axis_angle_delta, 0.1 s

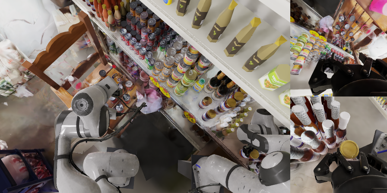R 111 -523 217, -59 -20 -78, -44 89 10, 58. L 355 333 525, 48 0 -88, 3 100 2, 89. Camera 72 133 1335, 30 2 -95, 8 -100 0

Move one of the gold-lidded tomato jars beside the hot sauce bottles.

right position: -0.8 -0.6 -1.0; rotation: -0.57 0.78 -0.28 3.0; gripper: 1.8
left position: 0.0 0.0 0.0
